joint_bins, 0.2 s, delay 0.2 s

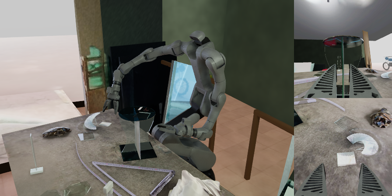R joints -8 -63 -84 -75 52 -30 33, 618 -315 97, 36 35 -86, 70 -72 0, 111. L joints 94 -8 -14 -51 -18 -79 -39, 378 225 164, 96 -9 27, -9 -100 -1, 39. Camera 1006 1690 959, -32 -88 -34, -94 34 0

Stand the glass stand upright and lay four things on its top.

122 135 133 141 123 133 132 237 128 128 128 128 128 128 128 85
